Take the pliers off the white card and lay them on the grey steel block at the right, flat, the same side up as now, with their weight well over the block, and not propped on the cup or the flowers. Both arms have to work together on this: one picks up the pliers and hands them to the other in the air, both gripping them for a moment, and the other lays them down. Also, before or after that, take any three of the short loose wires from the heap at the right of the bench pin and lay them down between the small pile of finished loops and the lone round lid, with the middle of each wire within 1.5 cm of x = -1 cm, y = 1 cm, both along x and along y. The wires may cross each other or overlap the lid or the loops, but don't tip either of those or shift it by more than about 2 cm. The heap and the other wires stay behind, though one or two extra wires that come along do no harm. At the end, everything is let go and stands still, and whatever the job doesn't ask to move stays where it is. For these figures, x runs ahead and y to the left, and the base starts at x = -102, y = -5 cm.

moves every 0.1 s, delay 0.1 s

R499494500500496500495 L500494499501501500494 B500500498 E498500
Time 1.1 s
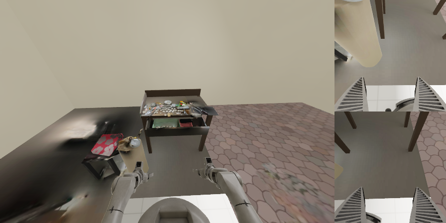C533 R568713350498587550600504496119e556608230 L450714344498589545600499506119e440607227 E500533

R498489500500491500494 L500488497501501500494
R498487499500489500500 L500486495501501500500
R499490498500490499500 L501489495501501500500
R498490498500490499494 L501489494501502500493
R498488498500490500494 L501487494502502500493
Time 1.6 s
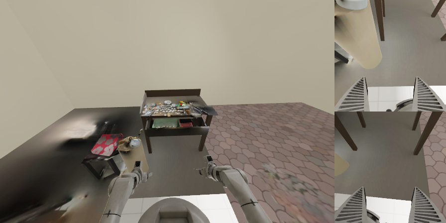C533 R566707350491587549599504512111e564608229 L450708343498588548600500505110e439606224 E500533

R498487499499489500500 L500486494
R498489499499490500500 L501489494501502499500
R499488500500490499494 L502488495501502499493
R498487500501490499494 L501487494501502500493
R497486500500489500500 L501486494502501500500
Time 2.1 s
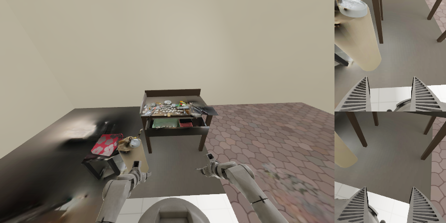C533 R565702350483587547596504527103e574607230 L449702342499587550600499502101e437605219 E500533

R498489500500490500500 L501489494
R499488501500490500494 L502489495501502499493
R497487501500490500494 L501487495501502499493
R498485502501489500500 L500486494501502500500
R497487502501490500500 L500488495
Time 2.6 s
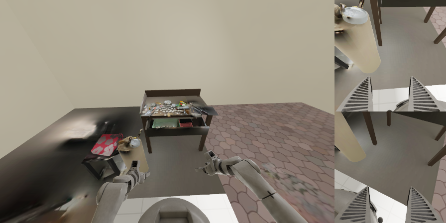C533 R563695350474587542589504545094e587605232 L450694340501585553600499499091e435603214 E500533

R498487502500490499494 L500488495501501499494
R497486501500489500494 L501487495502501499494
R498484502501489500500 L500486494502502500500
R498487501501491500500 L501488495
R497488501500490500494 L500488496502501500493
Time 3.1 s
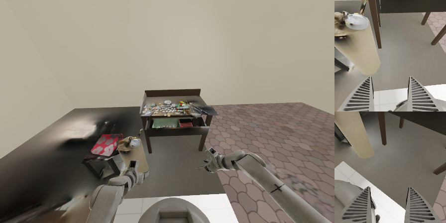C533 R562689350468587538580504560088e596601236 L450688338502584555600499497085e434602210 E500533

R497487501500489500494 L500487495502501499493
R499485502501489499500 L500485495
R499488501501491499500 L500487496501502500500
R497487501500490500494 L501488495501502500493
R496486501500489500494 L500487494501502500493
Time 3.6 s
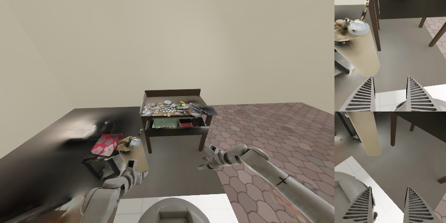C533 R559683350461587531568504573079e604597240 L450681336504582557600499495075e432600206 E500533

R499485503501489500500 L500486494502501499500
R499488502500491500500 L500488495
R499488501500491500494 L501488495501501500493
R498486501500490500494 L502486496501502500493
R498486501501489500500 L501486495502502499500
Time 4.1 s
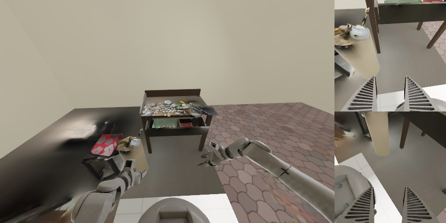C533 R558677350457587525556504583071e609593245 L449675335505581559600499493066e431598203 E500533

R499488502501490500500 L500488495
R499488501500490499494 L500488495501501500493
R499486501500490499494 L501486496502502500493
R500484504501489499500 L501486495
R500488503501491499500 L501488495501502500500
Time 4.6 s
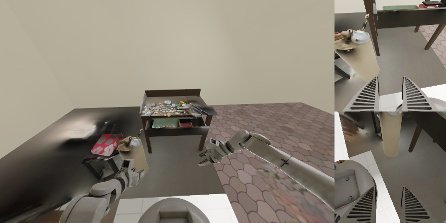C533 R556671349453587516538504592063e614588251 L449668332506579562600499491057e429595199 E500533

R500488504501491500494 L501488495501502499494
R500487502501490500494e511485516 L500487495501502499494
R501485503501489499500e512482518 L501486495502501500500
R503485506501491499500 L501488495
R500485506501491500494 L501488495501501500493
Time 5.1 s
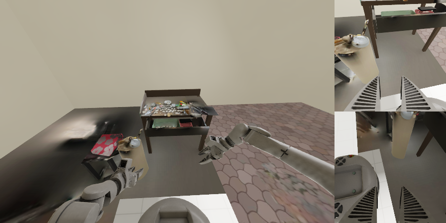C533 R555666349451587508524504597057e617583257 L450662331508577563599499488051e427592196 E500533

R498486502501490500494 L499486496502502500493
R499485503501489499500e507484518 L500486495
R500487503501490499500e508482517 L501487496501502499500
R503482509502491500494 L502487496501502499493
R501483506501490500494 L501487495502501500493
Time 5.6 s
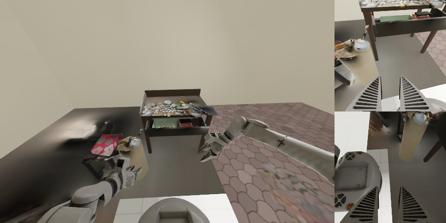C533 R553659349450587499505504600048e619577265 L449655329510575565599499486041e426589192 E500533

R498485502500489500500 L502486494502501500500
R497486503501491500500e503485516 L501487495
R498487503501491500494e505483516 L501487496501502499493
R502481509502490500494 L501487495501502499493e492490493
R499480507502489500500 L501486495502502500500
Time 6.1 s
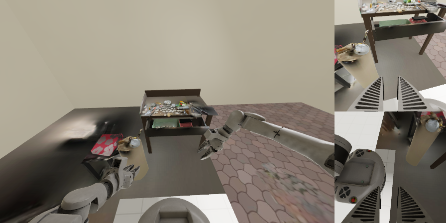C533 R552654348451587491489504599040e619573272 L449649327511574567599499484031e425586189 E500533

R497486503501491500500 L500487496
R498485505501491500494 L501487496502501500494
R500482506502490500494 L502486496502502499494
R500478509503489500500 L502485495
R500480509502491500500 L501487496501502500500
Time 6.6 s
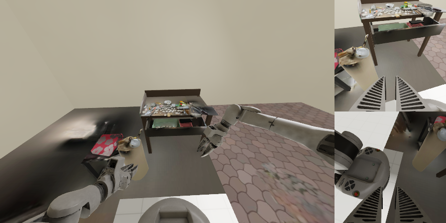C533 R550648346454587481469505595032e619564281 L449641325513571569598500481023e423581185 E500533

R499480510502491500495 L501488495501502500493
R497479509502490500495 L501487495502501499493
R497478509502489501500 L502485496502501499500
R497479510503491501500 L502487496e496490493
R498485510503495500500 L502493497e495493497
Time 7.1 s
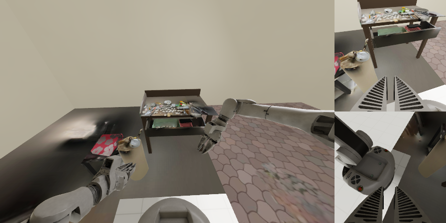C533 R550642346457587474455505589027e619555288 L449636324514570570598500480016e423578182 E500533

R498493505 L501499498
R499498501
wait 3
B505500500
B510500500
B515500500
B519500500
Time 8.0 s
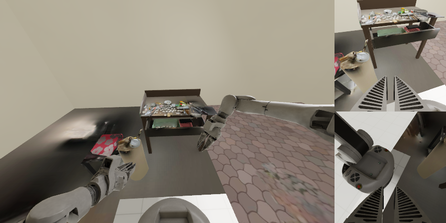C533 R549640349458587475453503588027e618552292 L449635324514570570598500480016e422577182 E500533

B521500501
B522500501
B522500500
B522501500
B522501500
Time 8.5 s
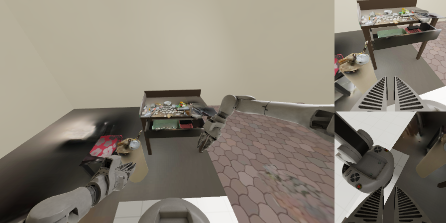C533 R553639349458587474452503588027e622551293 L453633323514570571598500481016e427576181 E500533

B522501501
B522501501
B522501501
B522501500
B523501500
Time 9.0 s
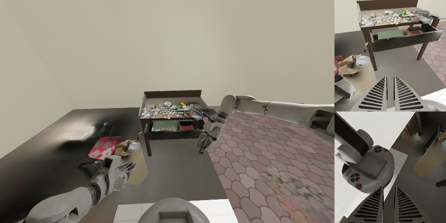C533 R549642350458587474453503588027e618554292 L449637324514570570598500480016e422579182 E500533

B523501500
B523501500
B523501501
B522501501
B522502500
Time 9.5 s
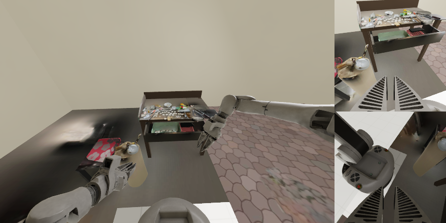C533 R550641351458587474452503588027e620553293 L451636325514570570598500480016e424578183 E500533

B522502501
B522502501
B522502501
B523501501
B523501501
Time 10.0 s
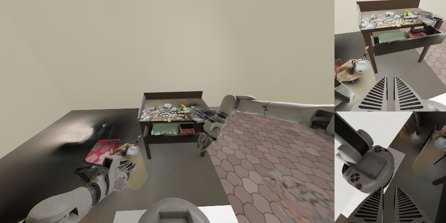C533 R546639346458587474453503588027e615552289 L446634321514570570598500480016e418577179 E500533

B523501500
B523501500
B522501501
B522502501
B522502501
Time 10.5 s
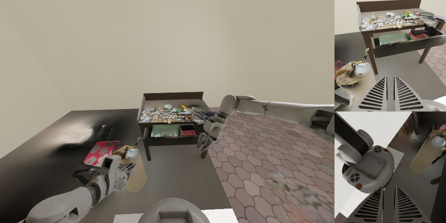C534 R553644352458587474452503588027e623556295 L453638325514570570598500481016e427581183 E500533

B522502501
B522502501
B522501501
B522501501
B523501500
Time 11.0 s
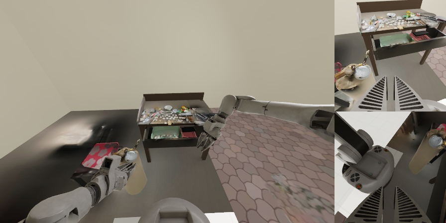C533 R545643353458587474452503588027e615555295 L445638327514570570598500480016e419580185 E500533

B523501500
B523501501
B523502501
B522502501
B522502501
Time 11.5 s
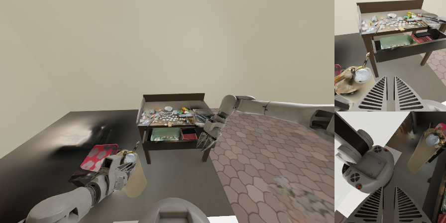C533 R547642351458587474452503588027e617554295 L448637325514570570598500481016e421579183 E500533

B522502501
B522501501
B522501501
B522501500
B523501500
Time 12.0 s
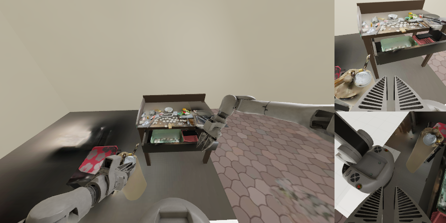C533 R549640349458587474452503588027e618553292 L449635323514570570598500480016e422578181 E500533

B523501501
B523502501
B523502501
B522502501
B522501501
